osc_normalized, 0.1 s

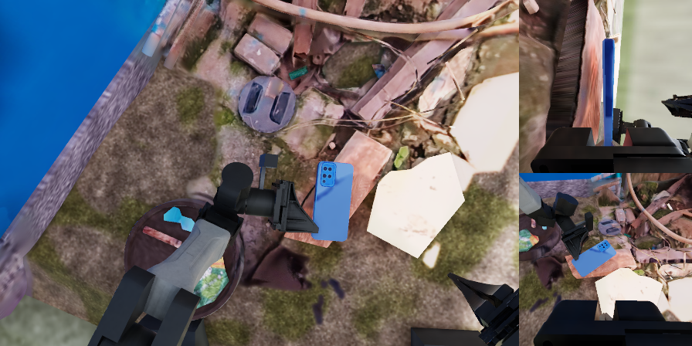R 250 -219 261, 50 53 -68, 72 -69 -1, 0. L 295 -12 111, -12 -97 -20, 0 -21 98, 9. Camera 420 37 760, -1 9 -100, 0 -100 -9

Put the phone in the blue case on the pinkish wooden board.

[0.000, 0.000, 0.000, 0.000, 0.000, 0.000, 1.00, -0.002, 0.000, 0.004, 0.000, 0.000, 0.000, 1.00]
